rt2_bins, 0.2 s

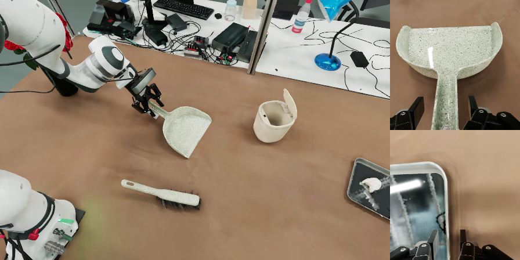R 439 -715 20, 9 34 -94, -23 -91 -35, 32. L 529 358 72, -12 -64 -76, -98 19 0, 58. Camera 21 10 798, 53 18 -83, 32 -95 0

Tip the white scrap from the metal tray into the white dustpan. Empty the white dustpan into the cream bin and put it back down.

0 128 128 128 128 128 128 158 128 128 128 128 128 128 79
